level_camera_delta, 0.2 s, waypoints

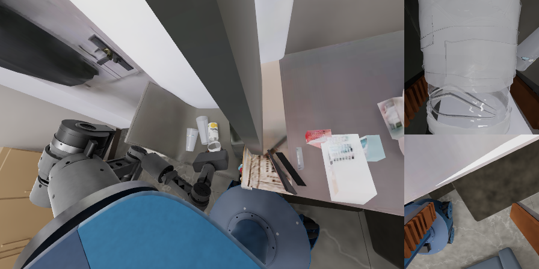R 527 337 -163, 7 99 10, 82 0 -57, 68. L -228 624 154, -13 79 61, -99 -11 -6, 62. Base. Head 42 79. Camera 790, -41 85 34, 90 43 0

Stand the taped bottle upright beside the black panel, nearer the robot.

R500500500 L496516517516497498496 E500501
